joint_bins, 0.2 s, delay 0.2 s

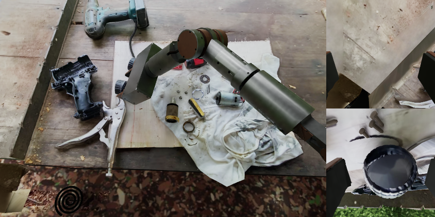R joints -45 97 65 -38 42 56 130, 548 69 47, 16 55 -82, -96 28 0, 68. L joints -115 -108 74 -120 24 121 -26, 459 443 165, 28 0 -96, 62 -77 18, 72. Camera 226 -21 599, 40 -3 -91, -4 -100 2

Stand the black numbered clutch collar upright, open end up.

128 128 128 128 128 128 128 210 128 128 128 128 128 128 128 255
